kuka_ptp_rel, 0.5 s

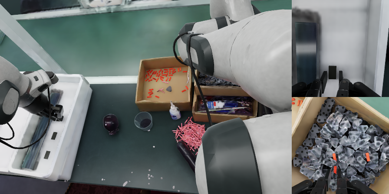R joints 4 27 4 -107 -3 134 -20, 633 -215 121, 1 0 -100, 48 -88 0, 17. L joints 39 6 -30 -143 6 148 6, 466 376 108, 1 0 -100, -5 -100 0, 27. Camera 153 -195 866, 45 28 -85, 13 -96 -25

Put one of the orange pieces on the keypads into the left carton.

R: PTP_REL {A1 0.01, A2 0.80, A3 -0.03, A4 0.63, A5 -0.04, A6 0.17, A7 -0.04}
R: GRIP(17.2)
L: PTP_REL {A1 0.28, A2 -5.24, A3 -0.75, A4 0.35, A5 -4.98, A6 -5.00, A7 3.61}
L: GRIP(33.3)
